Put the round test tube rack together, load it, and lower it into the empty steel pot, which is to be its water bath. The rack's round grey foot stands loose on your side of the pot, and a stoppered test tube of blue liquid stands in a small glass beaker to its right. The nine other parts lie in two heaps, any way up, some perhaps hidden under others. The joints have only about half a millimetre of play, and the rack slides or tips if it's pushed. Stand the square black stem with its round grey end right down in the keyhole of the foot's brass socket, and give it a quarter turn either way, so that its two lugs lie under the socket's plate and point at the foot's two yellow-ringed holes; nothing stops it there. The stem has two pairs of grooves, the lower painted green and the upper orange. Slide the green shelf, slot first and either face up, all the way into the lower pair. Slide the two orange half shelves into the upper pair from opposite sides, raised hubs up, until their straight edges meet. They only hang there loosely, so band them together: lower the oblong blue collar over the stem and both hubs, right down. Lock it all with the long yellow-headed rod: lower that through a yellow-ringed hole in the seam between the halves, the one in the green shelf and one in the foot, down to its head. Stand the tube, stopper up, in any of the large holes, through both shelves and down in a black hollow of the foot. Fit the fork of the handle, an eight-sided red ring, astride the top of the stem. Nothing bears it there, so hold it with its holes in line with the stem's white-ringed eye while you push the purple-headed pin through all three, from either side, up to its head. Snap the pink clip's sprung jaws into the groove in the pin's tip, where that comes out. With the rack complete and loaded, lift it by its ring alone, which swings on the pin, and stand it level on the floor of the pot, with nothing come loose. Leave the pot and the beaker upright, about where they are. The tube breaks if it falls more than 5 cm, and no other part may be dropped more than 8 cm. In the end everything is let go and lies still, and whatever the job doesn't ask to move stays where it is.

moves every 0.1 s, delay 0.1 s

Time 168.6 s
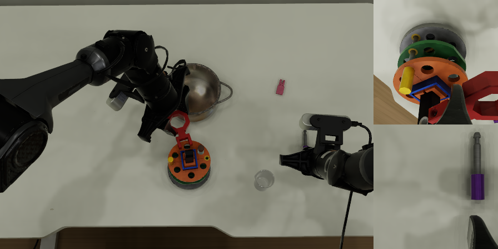C568 R569708317503592538600500492027 L498691327531593482546502589046

hold
R500504502
R499508505
R499512509
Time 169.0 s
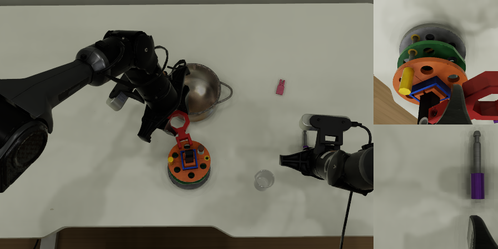C568 R569709316503593538600500492027 L498691327531593482546502589046

R498514513
R498515516
R499515517
R499513515
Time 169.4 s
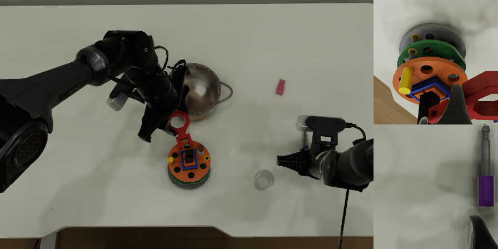C568 R569715318503593536600500492027 L498691327531593482546502589046

R499511514
R499508511
R500506510
R500503508
